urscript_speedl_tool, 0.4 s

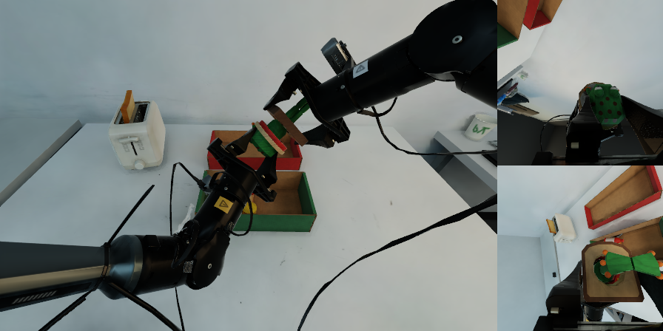R 73 197 332, -57 68 45, 70 70 -16, 82. L 27 235 313, 44 -19 88, -70 -69 19, 52. Camera 512, 1 68 73, 100 -2 0

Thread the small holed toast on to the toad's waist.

speedl(in_tool([-0.024, 0.001, 0.024, -0.01, -0.01, 0.01]), a=5) # right
rq_move(74) # right
speedl(in_tool([0.000, 0.000, 0.000, 0.00, 0.00, 0.00]), a=5) # left
rq_move(225) # left
